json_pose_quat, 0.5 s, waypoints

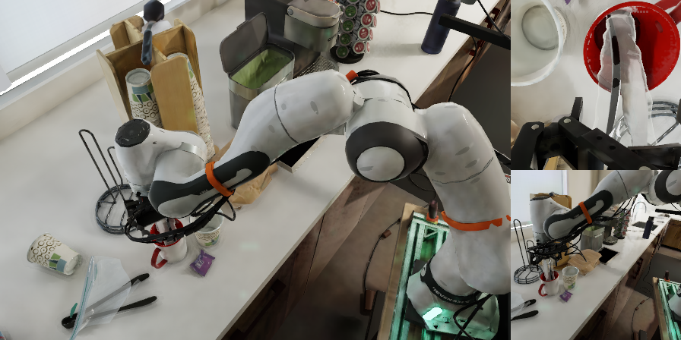R 719 107 130, 7 -6 -100, 65 76 0, 88. Camera 278 530 1026, 23 -57 -79, -93 -38 0
{"arm": {"position": [0.719, 0.107, 0.130], "rotation": [0.044, 0.345, 0.937, -0.014], "gripper": 0.088}}

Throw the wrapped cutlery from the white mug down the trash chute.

{"arm": {"position": [0.718, 0.107, 0.130], "rotation": [0.041, 0.349, 0.936, -0.013], "gripper": 0.034}}
